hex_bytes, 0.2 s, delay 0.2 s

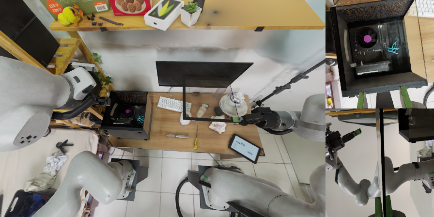R 321 540 192, -100 0 2, 0 100 2, 5. L -278 447 244, 3 94 35, 100 -1 -7, 44. Camera 971, -3 90 43, 100 4 0

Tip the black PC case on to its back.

80381D9207FF7E0801FF1800800800800800800808
